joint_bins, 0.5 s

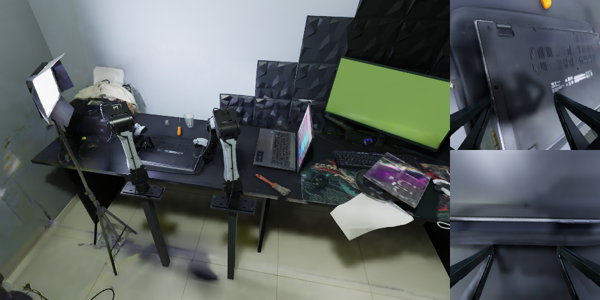R joints 26 109 67 -41 -13 -63, 302 -35 16, 1 26 -96, 100 1 1, 98. L joints 39 99 55 -41 36 44, 291 339 42, 41 -41 -81, -20 -91 36, 98. Camera -744 -327 959, 76 14 -64, 18 -98 0

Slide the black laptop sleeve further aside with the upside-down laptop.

128 128 128 128 128 128 255 129 128 127 129 129 129 255
